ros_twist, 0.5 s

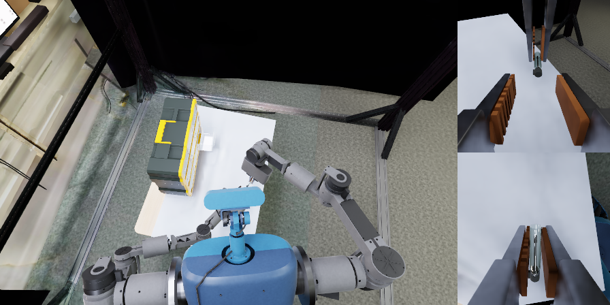R 438 -112 94, -15 15 -98, -69 -72 -1, 8. L 386 -58 115, 66 -62 -42, -68 -73 0, 28. Camera 5 23 1284, 45 -3 -89, -8 -100 -1

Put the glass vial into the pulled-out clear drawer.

right_twist: {linear: {x: -0.005, y: 0.002, z: 0.008}, angular: {x: 0.02, y: 0.02, z: 0.00}}
right_gripper: {position: 0.002}
left_twist: {linear: {x: 0.009, y: -0.006, z: -0.008}, angular: {x: 0.00, y: -0.01, z: -0.01}}
left_gripper: {position: 0.028}
